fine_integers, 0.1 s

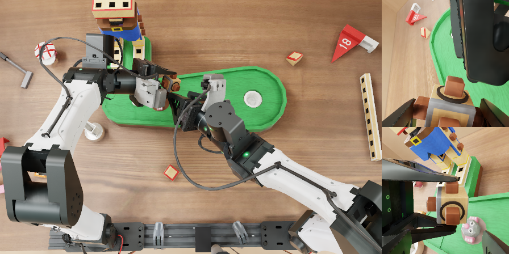R 322 48 182, 72 59 -36, 30 -73 -61, 59. L 364 79 167, 17 -86 -48, -78 18 -60, 54. Camera 32 22 907, 28 1 -96, -1 -100 -1
32250,4822,18164,-21173,280,-11149,5928,36390,7856,16684,11903,-21527,13963,5436

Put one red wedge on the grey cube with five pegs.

32295,4861,18215,-21159,266,-11151,5852,36109,7684,16394,11817,-21262,13917,4120
